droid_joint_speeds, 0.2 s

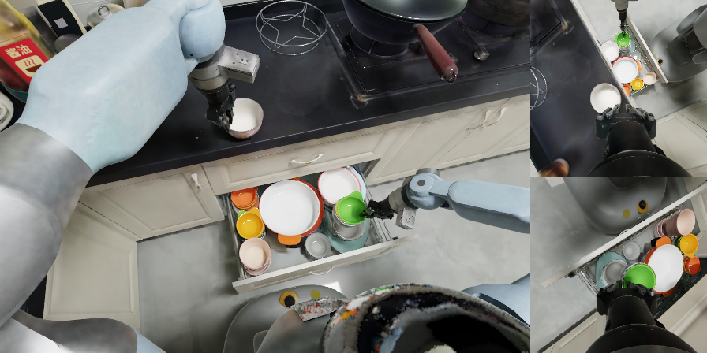R joints -121 -13 53 111 -27 17 -30, 336 -332 429, 15 23 -96, 51 82 27, 12. L joints 92 74 -70 -78 -58 4 73, 527 79 849, 13 -9 -99, -85 50 -16, 19. Camera 117 89 1379, 43 -10 -90, -24 -97 0

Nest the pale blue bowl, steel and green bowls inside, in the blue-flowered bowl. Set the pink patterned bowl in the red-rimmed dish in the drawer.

[-0.46, -0.09, -0.13, -0.26, -0.32, -0.19, 0.55, 1.00, -0.74, -0.69, 0.19, -0.88, 0.12, 0.36, -0.36, 0.73]
